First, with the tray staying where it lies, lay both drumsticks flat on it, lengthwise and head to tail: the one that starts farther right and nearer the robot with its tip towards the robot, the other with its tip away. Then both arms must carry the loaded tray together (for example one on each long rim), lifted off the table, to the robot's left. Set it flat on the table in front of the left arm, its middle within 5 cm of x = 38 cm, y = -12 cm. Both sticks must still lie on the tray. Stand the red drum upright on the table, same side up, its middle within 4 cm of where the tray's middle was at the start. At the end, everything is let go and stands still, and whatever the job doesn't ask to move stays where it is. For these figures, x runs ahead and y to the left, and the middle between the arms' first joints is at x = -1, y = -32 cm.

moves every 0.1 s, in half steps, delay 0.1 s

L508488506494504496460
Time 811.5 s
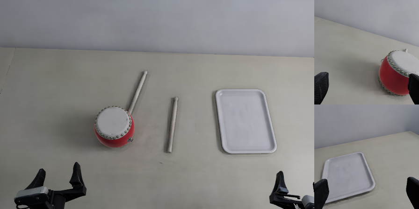C562 R601689296518524595597511479096 L437691302493526596597481513096

L517478511486510495460
L533464526476516491460
L544454538469520489469
L565456563462522494481
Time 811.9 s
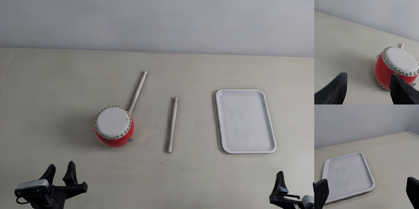C562 R601689296518524595597511479096 L440688304499535594597479509045

L584462582456524494493
L607480597454522498500
L619494604456518506500
L627518598462514510500
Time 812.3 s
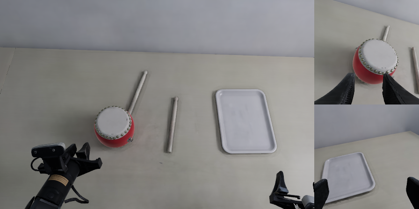C562 R601689296518524595597511479096 L455682317512557581597478501032

L632532590467514512500
L636550574473512513500
L639564563475512515500
L636572547481512517500
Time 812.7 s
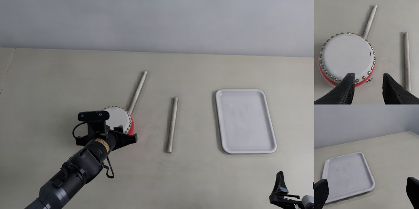C562 R601689296518524595597511479096 L480690333514575565599485496032

L634580538485510517500
L621582524489508517500
L611580517491508516500
L594574507493506514500
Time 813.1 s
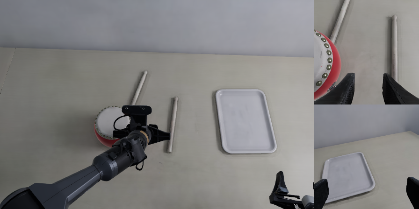C562 R601689296518524595597511479096 L501705337511581557599494490032

L582568502495506512500
L566558499496504510500
L554550497498504510500
L540538496500502508500
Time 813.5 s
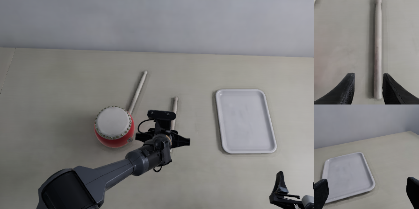C562 R601689296518524595597511479096 L512714337509583555599498486032

L532530496500502506500
L518516499
L510506502
L504500502
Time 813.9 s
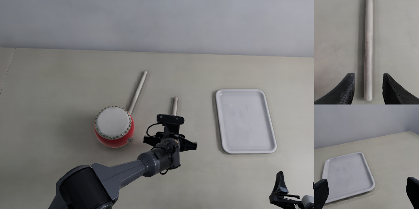C562 R601689296518524595597511479096 L517719336508584554599501485032

hold
hold
hold
L502518508
L503538512
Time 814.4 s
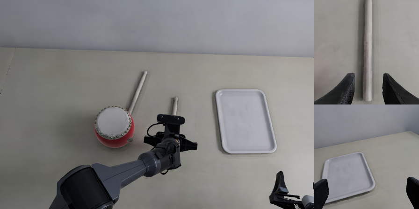C562 R601689296518524595597511479096 L517720337507584554599501485032

L501554516
L503560518
L505554516
L503550514
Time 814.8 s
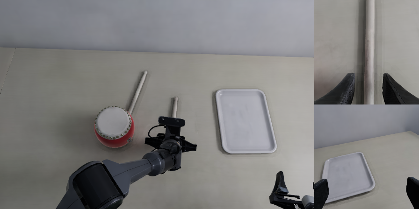C562 R601689296518524595597511479096 L517728338505584555599503485032

L500538510
L500530508
L500518506
L498510504
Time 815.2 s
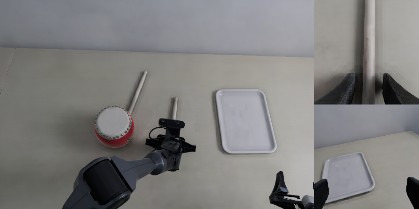C562 R601689296518524595597511479096 L517734340506583555599503485032

L498504502
hold
hold
hold
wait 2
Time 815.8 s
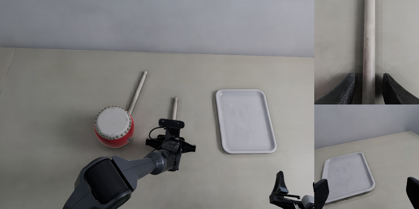C562 R601689296518524595597511479096 L517734340506583555599503485032

hold
hold
hold
hold
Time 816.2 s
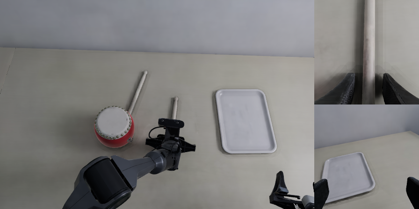C562 R601689296518524595597511479096 L517734340506583555599502485032

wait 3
R494486504494494494460 L500500500500498500468
R490472508485490489460 L500500500500500500468
R483452519477482479460 L500500500500500500481
R479438527471474471470 L500500500500500500487
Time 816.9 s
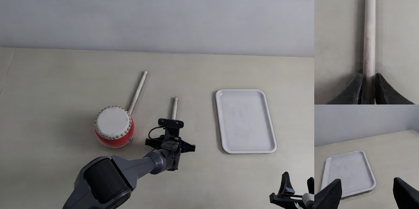C562 R601687296516528595598508481057 L517734340506584555599502485014

R470430547464464464482 L500478502500500500487
R463426562460458460494 L500456502500500500487
R456432582458452456500 L498446506500508504490
R451442595458448454500 L499442512498514508490
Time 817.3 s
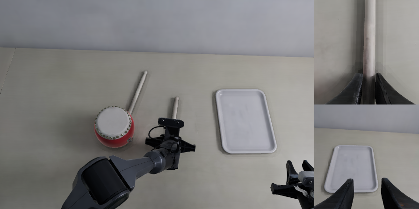C562 R596675304505545589599488501033 L517732340507584554599502484014

R441460607460442458500 L495448522497524512490
R433472613462440460500 L495452526495530516490
R424492618464436462500 L495458526493538516490
R416506618466434462500 L497460526493542516490
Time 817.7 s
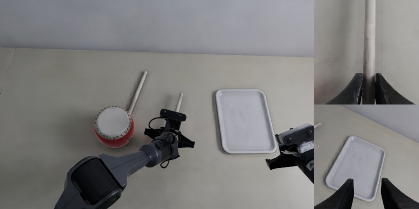C562 R587668321492564576589470535033 L516726343508586551595508470014

R408528617468434463500 L497464526493544514490
R401544615468432465500 L499466526493546512490
R399560607471432471500 L499468524494548510490
R397570597473432473500 L501468524496552506490
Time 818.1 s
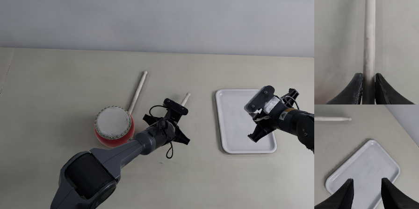C562 R573673342482581556562465570033 L514722347512589543584515448014

R400578579477436479500 L501470524498552504490
R405580567479442481500 L503470526498554502490
R418576550481450485500 L505470526502554500490
R428572538483456489500 L505472526504556498490
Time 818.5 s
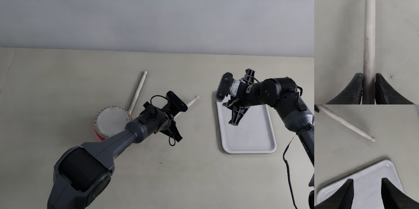C562 R558686356476590537530471591033 L513720351520591536565516426014

R439562525488462491500 L505476524506556496490
R447554519490466494500 L505478526508556494490
R459542512492474496500 L505478526512556491490
R466532508494480496500 L505478526514556491490
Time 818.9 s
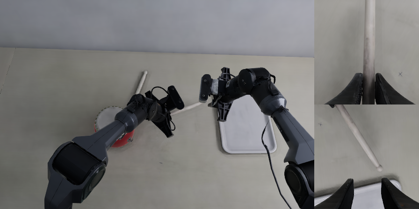C562 R549697361474593525510477597033 L512717355532590531540517410014

R478518503496488498500 L505478526517550489490
R486508501498492500500 L507480526517546489490
R494502498 L507480524517540489490
R494500498 L507480524517536489490
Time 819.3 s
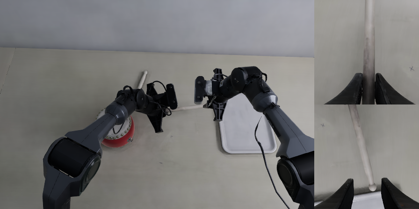C562 R546700361474594522504478598033 L511715360544585528515524404014

R494500498 L507480520517530489490
R496500498 L509480520515524489490
R496500498 L511480515512518491490
R496500498 L511482513510514492490
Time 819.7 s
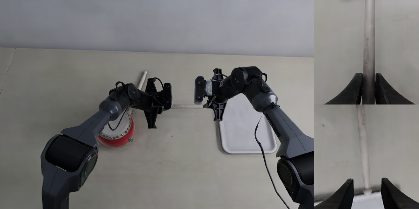C562 R546700361474594522504478597033 L510714364552581529500534406014

R494500498 L510484510506510494490
R494500498 L510486504504506494490
R496500498 L512488501500504494490
L512490499500502494490
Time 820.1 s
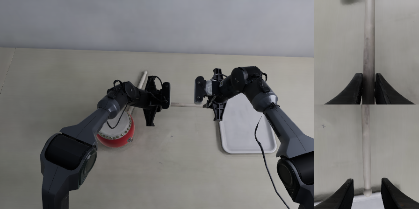C562 R546700361473594522504478598033 L510713365553579530497537407014

L510488500
L510490500
L510490500
L510490500
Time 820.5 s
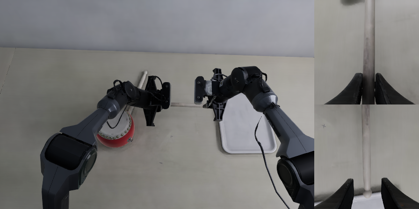C562 R545700361473594522503478598033 L510713365554579529496537407014

L510490500
L510490500
L508490500
L508490500
L510490500
R492514504 L510490500
R482528509 L510490500
R475542513 L510490500
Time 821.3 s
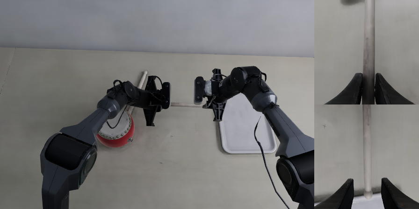C562 R545701361473594521503479598033 L510713365554579529497537407014

R471548519502504500500 L510490500
R477546521 L508492500
R485542523504504502500 L506492500
R493532520504504502500 L504494500
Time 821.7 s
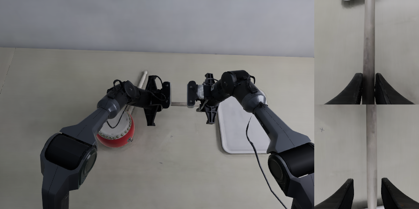C562 R541709362473595519502481598033 L511712365555578529497537407014

R497528516 L502496500
R498516510
R500510506 L502496500
R500504504 L502496500
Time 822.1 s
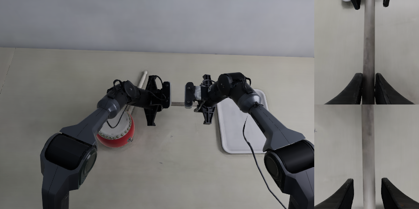C562 R540713364473594520503480598033 L511712365555578529497536407014

R502504504
R502504504
R502504504
R502504504
R502504504
R502502504
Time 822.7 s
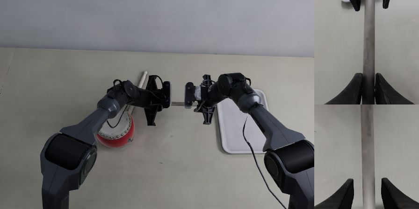C562 R540713364473594520503480598033 L511712365555578529497536407014

hold
hold
R502500500502500500468
R502500500500500500468
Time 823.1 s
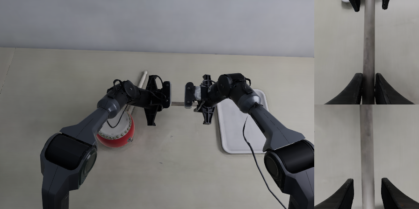C562 R540713364473594521503479598026 L511712365555578529497536407014

R500500500500500500482
R502498500500500500487
R502498500500500500487
R500498500500500500487
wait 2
R502498500 L500480494500500500519
R502496500 L499462486500500500519
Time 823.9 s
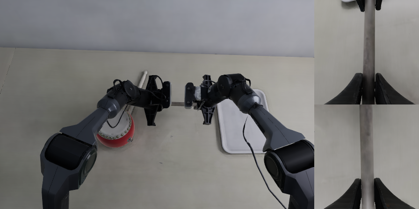C562 R540714364473594521503479598015 L511712365555578529497536407015

L484452497494488500515
L467456512490476500500
R518500495498510500490 L451482530482458501500
R535502488494520500490 L440502543474446501500
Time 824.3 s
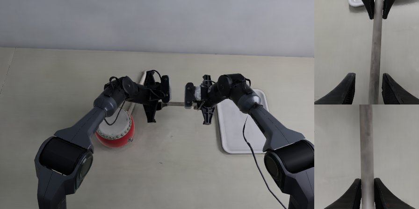C562 R540714364473594521504480598015 L509704366553579531508532406031

R559502483492536500490 L440516549470436499500
R573496482492548502490 L442528551468432500500
R587494482492562504490 L444538549470428499500
R593496479492570504490 L446538547472426499500
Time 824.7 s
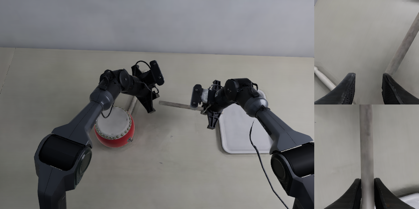C562 R550716360477595519525487596015 L500705374542583536543517411031

R597498479494576506490 L448538547476426499500
R597498479494578506490 L450536546478428497500
R595496479496580508490 L452536544482432497500
R595496479498580508490 L452534542486438497500
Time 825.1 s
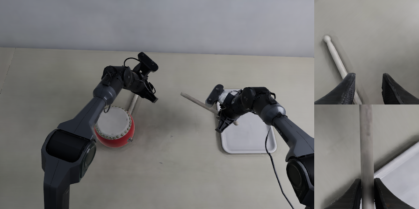C562 R563717355482596522559492580015 L494709380530587539572507431031

R593496479500580508490 L456534538490444498500
R593498479502580510490 L460534536492450498500
R589500480502574510490 L463534530494458500500
R585502482502568508490 L467534528494466500500
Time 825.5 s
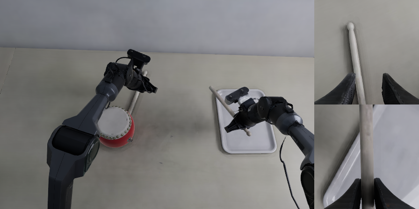C562 R578718350490596526590498543015 L488714387519589542591501459031

R577504484502560506490 L475536519496476502500
R571508487502554506490 L483536511496484504500
R560514491500544504490 L488528507498492504500
R550520494498536504490 L492518506
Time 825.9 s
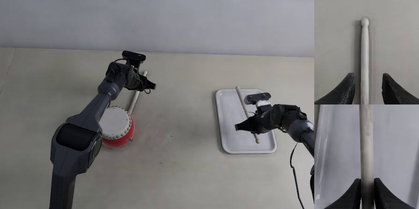C562 R588720347495596527599501516015 L486718389514590541595499469031

R532524500500524502490 L496508504
R518532503498516500490 L496506506
R510524504498508498490 L496506506
R508514502 L496506506
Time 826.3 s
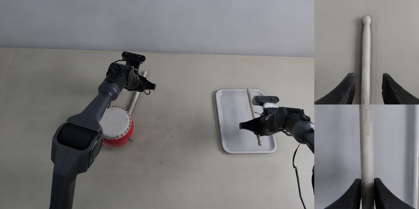C562 R592724346497596527600503502015 L486719389514590541595499470031

R506504502 L496506504
R506500504 L496506504
R504500502 L496504504
R504500502 L498504504
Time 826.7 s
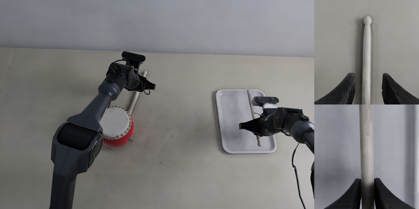C562 R593725346497597526600503501014 L486719389514590541595499470031

R504500502 L498504504
R504500502 L498504504
R506500502 L498504504
R504500502 L498504504
L498504504
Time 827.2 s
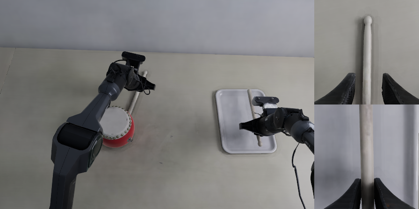C562 R593725346497597526600502501014 L485719389513590541595500470031

L500502504
hold
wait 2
R502518504 L498518494
R502534506 L495538486
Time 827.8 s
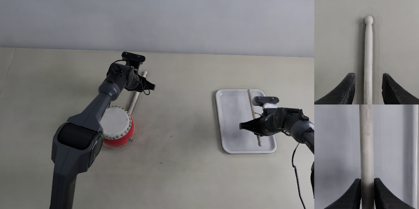C562 R593725347498596526600502501014 L485719389513590542595501470031

R502542506 L495558482
R500542504 L495564480
R500534504 L497558488
R500528504 L500554492
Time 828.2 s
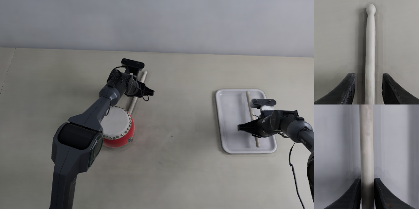C562 R593731348498596526600502501014 L484727387513590542595501470031

R500516502 L500544494
R500508500 L500536496
L500522496
L500514494
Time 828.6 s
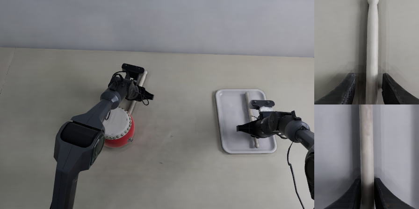C562 R593734348498596527600502501014 L484733387512590543595501470031

L500508494
R500502496 L500508494
L500508494
L500508492
L500506492
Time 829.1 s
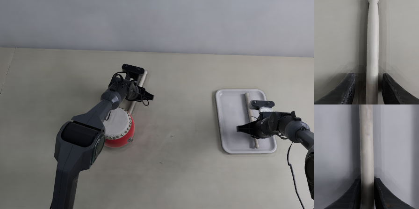C562 R593734348498596526600501501014 L484734387512590543595501470031

L500506494
L500506492
L500508492
L500506492
L500506492
